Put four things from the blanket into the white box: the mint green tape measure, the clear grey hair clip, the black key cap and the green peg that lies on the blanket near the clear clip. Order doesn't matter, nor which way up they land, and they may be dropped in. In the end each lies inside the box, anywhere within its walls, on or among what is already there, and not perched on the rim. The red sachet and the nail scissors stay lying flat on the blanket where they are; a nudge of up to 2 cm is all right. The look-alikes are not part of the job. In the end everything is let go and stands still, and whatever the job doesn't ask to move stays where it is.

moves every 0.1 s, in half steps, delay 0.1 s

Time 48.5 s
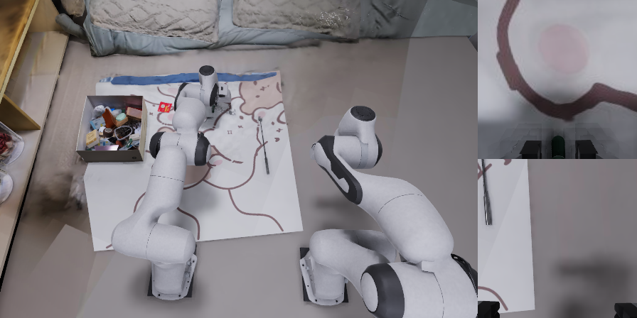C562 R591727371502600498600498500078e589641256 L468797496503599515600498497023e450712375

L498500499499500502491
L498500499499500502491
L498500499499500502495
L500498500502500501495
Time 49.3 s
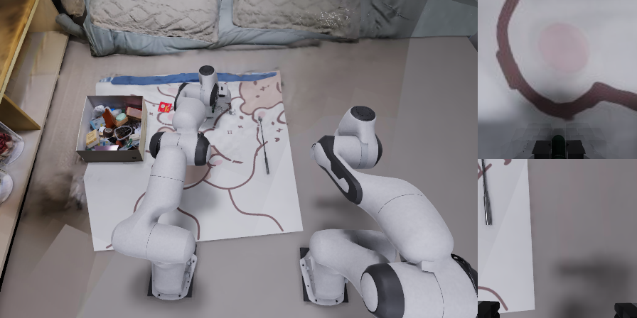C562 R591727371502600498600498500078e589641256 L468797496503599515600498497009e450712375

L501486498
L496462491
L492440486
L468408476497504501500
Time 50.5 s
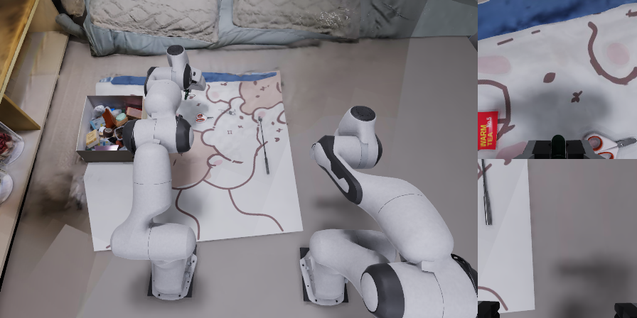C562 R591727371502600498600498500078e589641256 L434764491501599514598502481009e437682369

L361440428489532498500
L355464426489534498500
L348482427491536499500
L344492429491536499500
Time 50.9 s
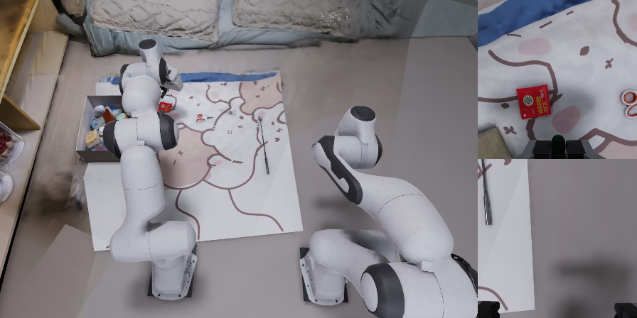C562 R591727371502600498600498500078e589641256 L409756483501600510594502466009e427674364

L344496429491536499500
L345494432491538499500
L346492434491538499500
L344490438493538500500
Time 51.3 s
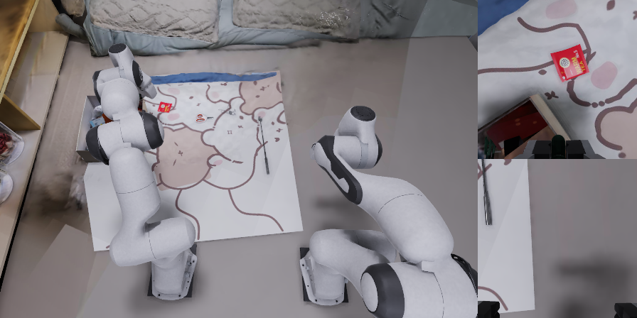C562 R591727371502600498600498500078e589641256 L381756474501600506587502451009e416672361

L342488444492538502500
L346494453493536503500
L351506461493534503500
L369532472493526503500
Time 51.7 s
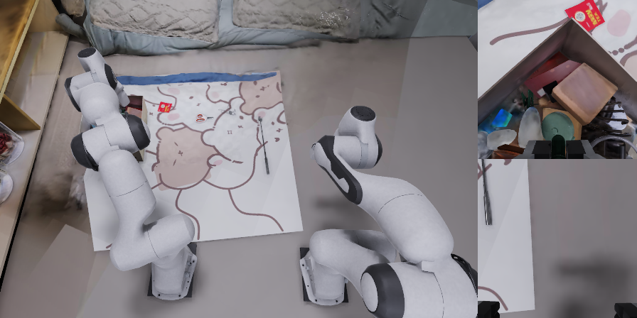C562 R591727371502600498600498500078e589641256 L356755463502600503577500436009e407674358

L388554481493522503500
L420572493495514504500
L442578500495510504500
L464564506497508505500
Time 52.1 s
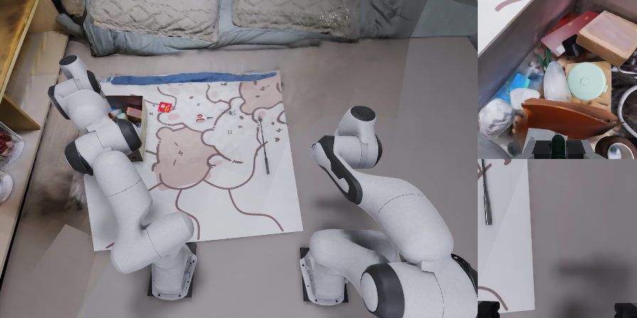C562 R591727371502600498600498500078e589641256 L339762458502600501571499430009e399680358

L473546509500506504500
L482522510500506504500
L486506508500504504500
L489496507500504504500
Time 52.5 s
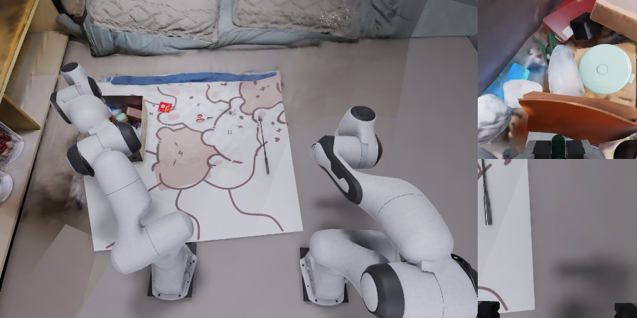C562 R591727371502600498600498500078e589641256 L336769458502600500571498429009e397686360

L490496505500504504500
L491498504500504504500
L492500502498504503500
L493500503
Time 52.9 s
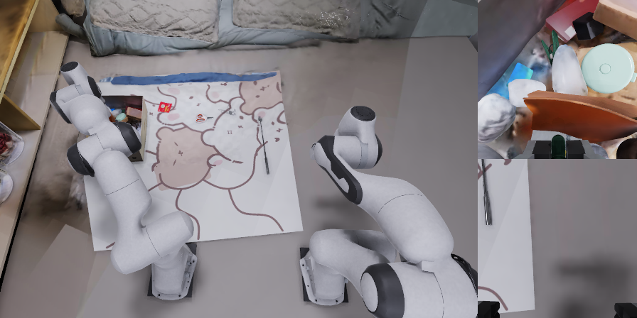C562 R591727371502600498600498500078e589641256 L336769458501600500570499429009e397687360

L496502502
hold
hold
hold
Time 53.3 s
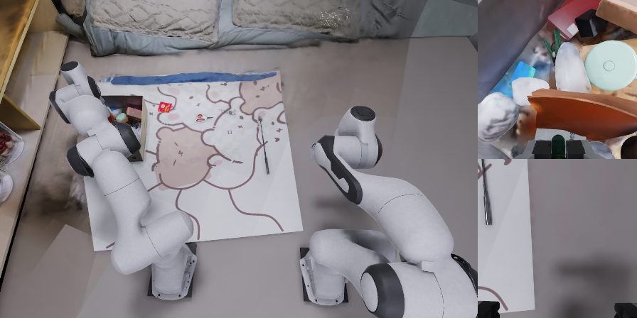C562 R591727371502600498600498500078e589641256 L335769459500600500569500428009e396688360

hold
hold
hold
hold
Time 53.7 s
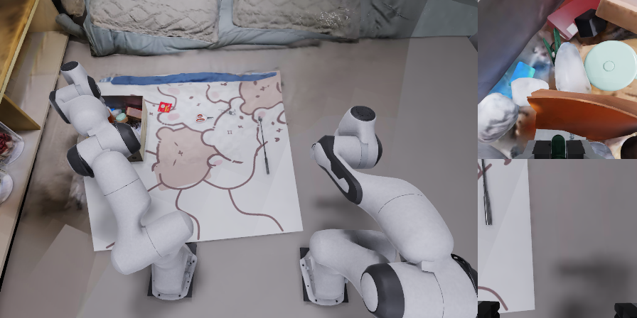C562 R591727371502600498600498500078e589641256 L335769459501600500569499428009e396688360

hold
L501500498500500500523
L501500498500500500523
L501500498500500500514
L501500498
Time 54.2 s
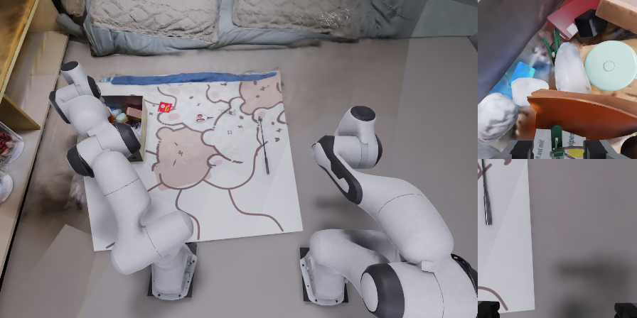C562 R591727371502600498600498500078e589641256 L335769459501600500569499428033e396688360

L501500498
L501500498
L504488500
L509478501
L528456503500502500500
L548436506500504500500
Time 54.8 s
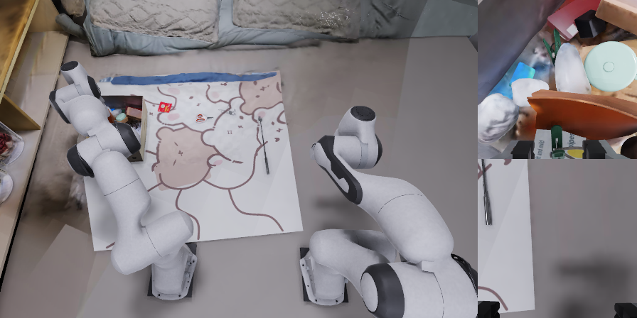C562 R591727371502600498600498500078e589641256 L335768459501600500569499428032e396687360

L591430508500512500529
L626434509499516502529
L665456506499524502517
L687476504499528502500
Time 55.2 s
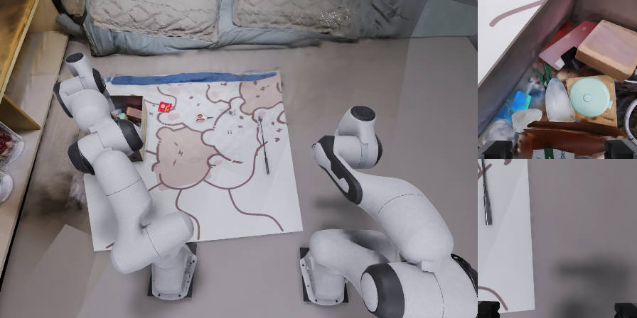C562 R591727371502600498600498500078e589641256 L346760464501600501564500424061e401682359

L696492502499530502500
L695498499499530502500
L690500499501530503500
L686498498502530504500
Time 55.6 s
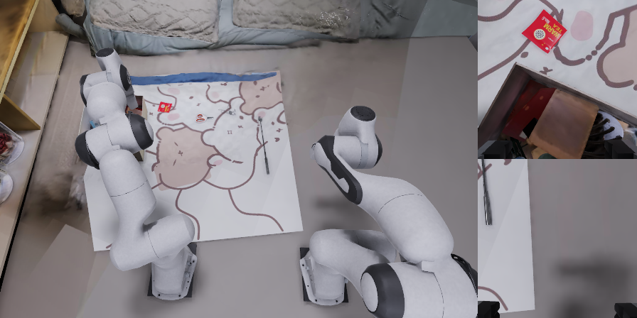C562 R591727371502600498600498500078e589641256 L376759468502600501550500413062e411672359

L682496501502528504500
L682496501502528504500
L680496504502528504500
L679496506502528504500
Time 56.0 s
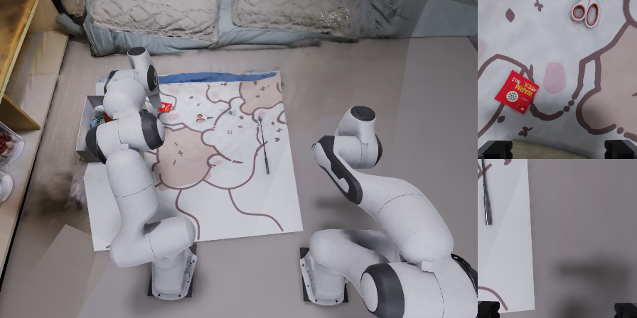C562 R591727371502600498600498500078e589641256 L406760472502600501534500406062e421668359

L677498509503528502500
L676498511503528502500
L676500515503528502500
L675504520503528502500
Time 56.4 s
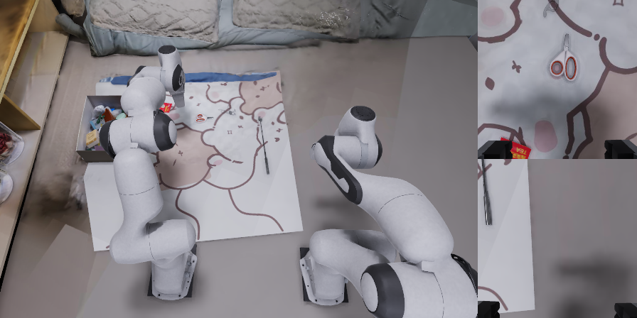C562 R591727371502600498600498500078e589641256 L436759474502600501517501401062e430668361

L669514526503524502500
L664526534503522502500
L649548536502514501500
L639564537502508501500
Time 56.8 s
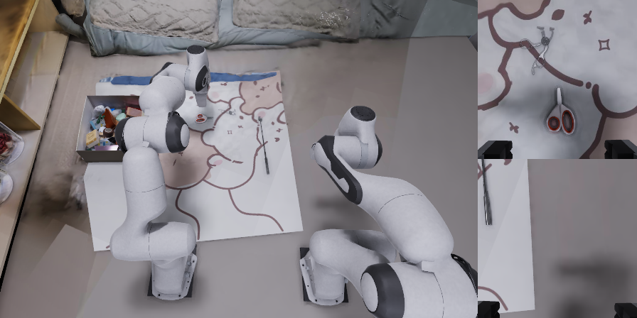C562 R591727371502600498600498500078e589641256 L463760476502600503501503400062e439671363

L627582537
L621590536
L609588536
L599580534
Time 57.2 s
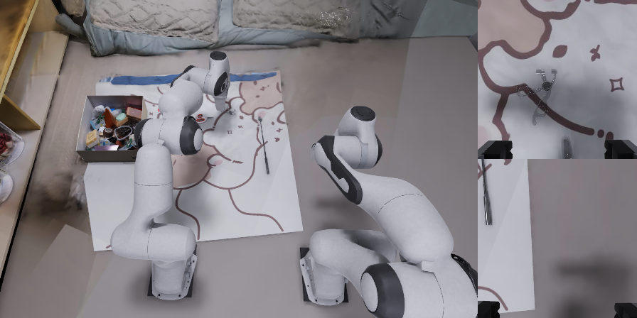C562 R591727371502600498600498500078e589641256 L484771478502600503497503400062e448682368

L572560532
L551542528
L526522523
L509508520
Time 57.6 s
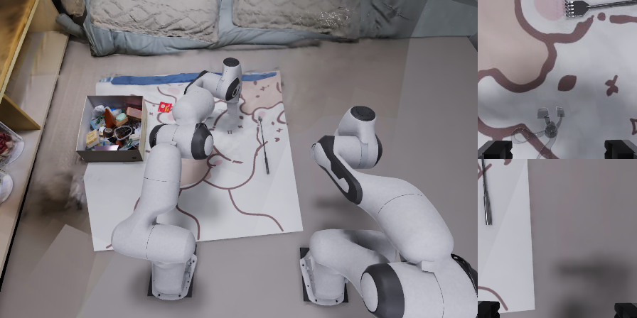C562 R591727371502600498600498500078e589641256 L496780481503600502497502400062e454694371

L501500514
L498498511
L500500507
L501502505
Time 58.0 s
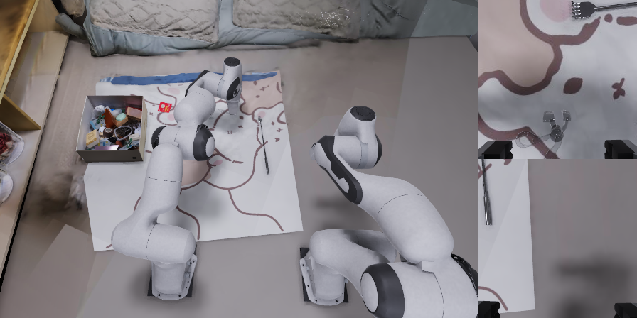C562 R591727371502600498600498500078e589641256 L496780482503600503498503400062e455697372

L502504504
L503504502
L503502502
hold
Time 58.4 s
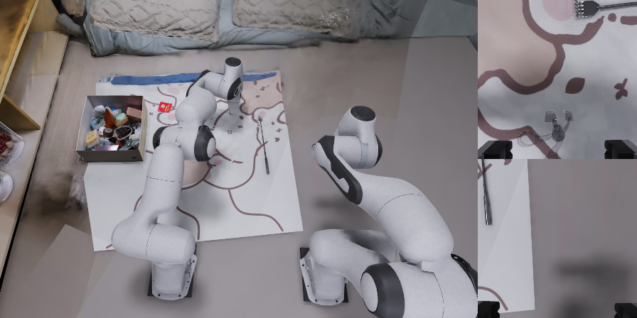C562 R591727371502600498600498500078e589641256 L496781483501600503499503400062e456698372

hold
hold
hold
hold
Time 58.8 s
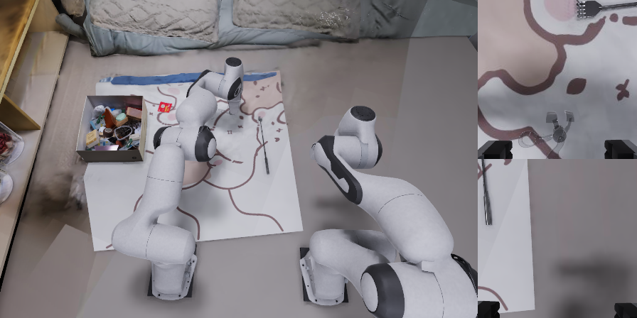C562 R591727371502600498600498500078e589641256 L496781483501600503499503400062e456699372

hold
L501510503
L501520505501498498500
L503544514504496498500
L505562522507494497500
L507554523507496497500
L508554521507496497500
